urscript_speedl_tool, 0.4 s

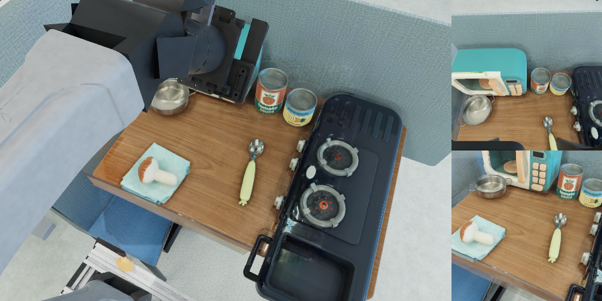R -13 360 340, 30 65 70, 91 2 -41, 74. Camera 607, 0 86 52, 100 0 0

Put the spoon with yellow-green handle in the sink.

speedl(in_tool([-0.080, 0.043, 0.039, 0.04, -0.25, -0.09]), a=5)
rq_move(23)
